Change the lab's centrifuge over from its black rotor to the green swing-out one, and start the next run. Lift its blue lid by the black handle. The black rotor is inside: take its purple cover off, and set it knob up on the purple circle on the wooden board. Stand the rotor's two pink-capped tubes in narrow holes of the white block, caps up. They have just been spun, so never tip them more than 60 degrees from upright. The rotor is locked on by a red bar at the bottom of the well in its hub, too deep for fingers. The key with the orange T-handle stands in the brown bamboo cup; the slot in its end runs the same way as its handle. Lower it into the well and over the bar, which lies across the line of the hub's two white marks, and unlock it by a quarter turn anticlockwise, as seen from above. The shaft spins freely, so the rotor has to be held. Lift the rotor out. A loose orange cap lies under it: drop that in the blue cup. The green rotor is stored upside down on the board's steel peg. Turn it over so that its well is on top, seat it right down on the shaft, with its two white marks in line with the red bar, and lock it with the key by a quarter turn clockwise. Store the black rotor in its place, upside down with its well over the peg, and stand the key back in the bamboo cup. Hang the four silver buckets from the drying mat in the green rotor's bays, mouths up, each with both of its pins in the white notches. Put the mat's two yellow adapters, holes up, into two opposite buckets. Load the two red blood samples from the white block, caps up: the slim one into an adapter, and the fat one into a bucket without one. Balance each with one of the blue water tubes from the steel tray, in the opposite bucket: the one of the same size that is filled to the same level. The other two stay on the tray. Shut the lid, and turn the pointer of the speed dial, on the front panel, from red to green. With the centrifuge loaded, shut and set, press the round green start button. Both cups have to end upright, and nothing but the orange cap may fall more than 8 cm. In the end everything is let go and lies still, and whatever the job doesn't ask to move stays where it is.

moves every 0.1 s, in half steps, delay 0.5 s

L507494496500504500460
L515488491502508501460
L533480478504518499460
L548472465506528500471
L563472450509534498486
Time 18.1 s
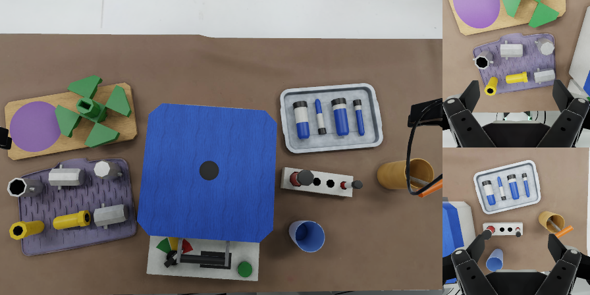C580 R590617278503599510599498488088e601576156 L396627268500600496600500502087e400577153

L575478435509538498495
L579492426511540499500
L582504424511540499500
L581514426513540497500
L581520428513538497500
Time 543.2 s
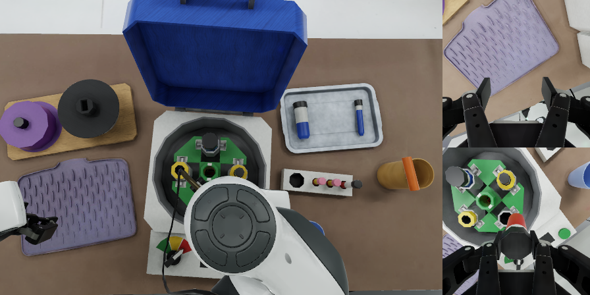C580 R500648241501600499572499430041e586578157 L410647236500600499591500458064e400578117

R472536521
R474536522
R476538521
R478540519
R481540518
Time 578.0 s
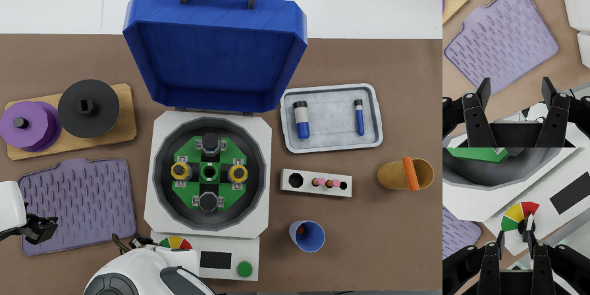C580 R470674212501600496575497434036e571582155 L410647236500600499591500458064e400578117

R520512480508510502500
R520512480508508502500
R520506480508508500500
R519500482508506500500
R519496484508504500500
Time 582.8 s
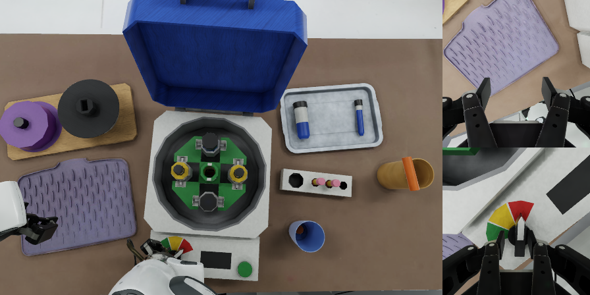C580 R472686209501600501569500428036e572582154 L410647236500600499591500458064e400578117

R503496497
hold
hold
hold
R498502499498500499464
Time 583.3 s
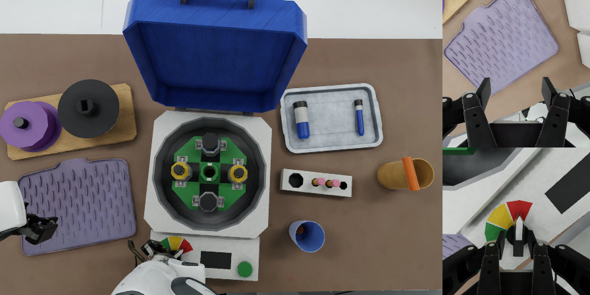C580 R472685208500600501569500428036e573581153 L410647236500600499591500458064e400578117

R498502499498500499464
R498502499498500499465
R498502501498500499481
R498502501498500499485
R498502501498500499485
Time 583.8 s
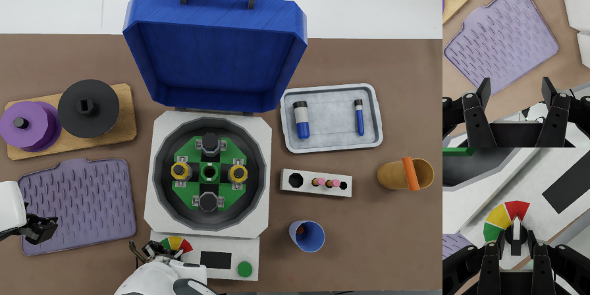C580 R473685208500600501569500428035e573581153 L410647236500600499591500458064e400578117

R498502501500500500485
hold
hold
hold
hold
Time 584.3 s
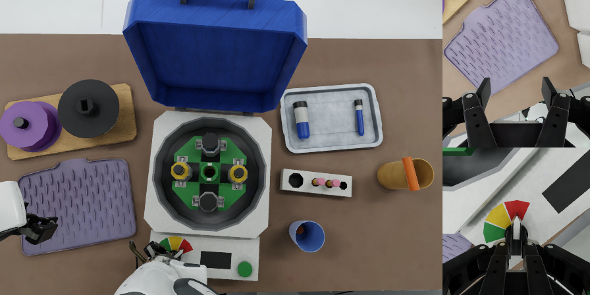C580 R473685208500600500569500427015e573581153 L410647236500600499591500458064e400578117

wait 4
R498502501500482500490
R498502501500464500490
R498502501500434500490
R498502501500412500490
R498502501500396500490
R498502501501388498490
R498502499501384498490
R500502500501380498490
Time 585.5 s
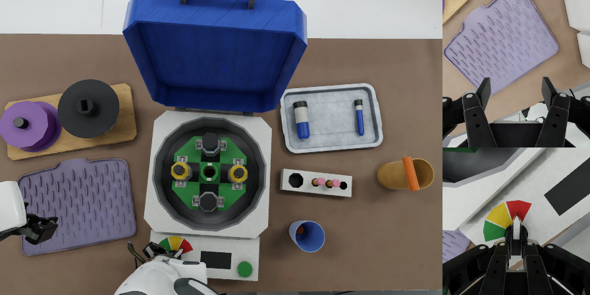C580 R473685208500600500578500437015e573581153 L410647236500600499591500458064e400578117

R500502500502382499490
R500502500503386497490
R499502502503404497490
R499502502503418497490
R499502502503438497490
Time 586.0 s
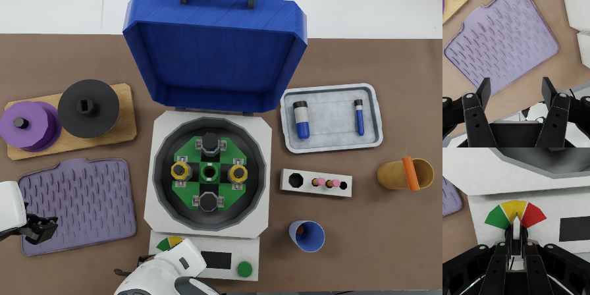C580 R473685208498600499600502510015e574581154 L410647236500600499591500458064e400578117

R499502502503454497490
R499502502503472495490
R499502502503482495490
R499502502503488495490
R499502502503490495490
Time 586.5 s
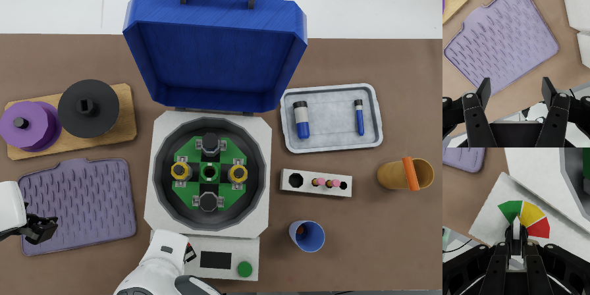C580 R473685208498600498582503557015e574581154 L410647236500600499591500458064e400578117

R499502502503492495490
R499502502503494495490
R499502502503494497490
hold
R499502502502498499521
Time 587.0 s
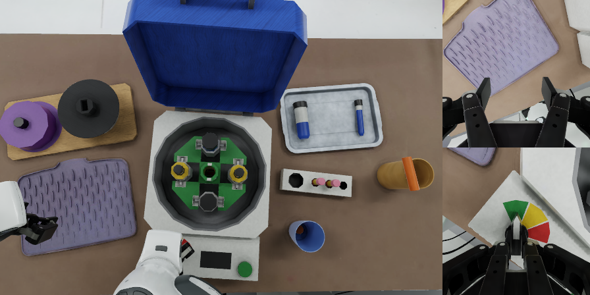C580 R473685208498600498576502565015e574581154 L410647236500600499591500458064e400578117

R499502502500500500521
R499502502500500500521
R501500504500502500512
R502496507
R502494507
